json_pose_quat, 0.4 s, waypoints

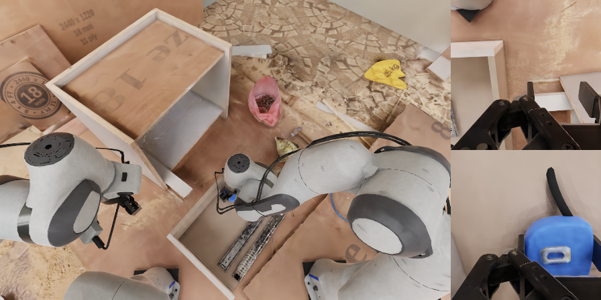R 348 15 23, -1 0 -100, -64 77 1, 69. L 251 341 335, -1 0 -100, 70 71 0, 53. Camera 87 81 984, 45 -4 -89, -5 -100 2
{"right": {"position": [0.348, 0.015, 0.023], "rotation": [0.002, 0.337, -0.941, -0.003], "gripper": 0.069}, "left": {"position": [0.251, 0.341, 0.335], "rotation": [0.004, -0.381, -0.925, 0.000], "gripper": 0.053}}

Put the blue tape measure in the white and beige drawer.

{"right": {"position": [0.348, 0.016, 0.023], "rotation": [0.001, 0.338, -0.941, -0.003], "gripper": 0.035}, "left": {"position": [0.251, 0.341, 0.336], "rotation": [0.002, -0.381, -0.925, 0.000]}}
